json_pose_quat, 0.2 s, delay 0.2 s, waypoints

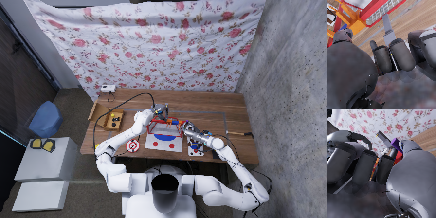R 489 -163 272, 99 17 2, 17 -99 1, 10, tips -35 -152 231, -37 -171 232, -13 -139 139, 5 -144 129, 24 -149 124. L 512 -1 301, -6 -25 -97, 100 -1 -6, 43, tips -60 141 226, -58 193 226, -25 148 130, -6 152 122, 13 163 111. Camera -184 -19 1426, 56 3 -82, 3 -100 -1
{"right": {"position": [0.489, -0.163, 0.272], "rotation": [0.056, -0.699, -0.063, -0.710], "gripper": 0.010, "thumb": [-0.035, -0.152, 0.231], "index": [-0.037, -0.171, 0.232], "middle": [-0.013, -0.139, 0.139], "ring": [0.005, -0.144, 0.129], "little": [0.024, -0.149, 0.124]}, "left": {"position": [0.512, -0.001, 0.301], "rotation": [0.065, 0.701, 0.702, -0.111], "gripper": 0.043, "thumb": [-0.060, 0.141, 0.226], "index": [-0.058, 0.193, 0.226], "middle": [-0.025, 0.148, 0.130], "ring": [-0.006, 0.152, 0.122], "little": [0.013, 0.163, 0.111]}}

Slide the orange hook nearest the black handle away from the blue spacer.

{"right": {"rotation": [0.062, -0.697, -0.059, -0.712], "gripper": 0.000, "thumb": [-0.035, -0.151, 0.232]}, "left": {"position": [0.511, -0.008, 0.273], "rotation": [0.064, 0.701, 0.701, -0.111], "gripper": 0.046}}
